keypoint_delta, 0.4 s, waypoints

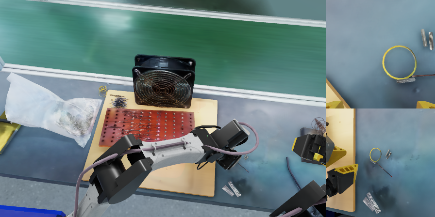R 391 742 346, -39 76 52, 85 52 -11, 94. L 206 908 427, 40 84 36, 66 0 -75, 47. Camera 968, 0 84 55, 100 0 0

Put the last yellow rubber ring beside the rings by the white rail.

R500500500500500500500500500 L538531510510493500504495506
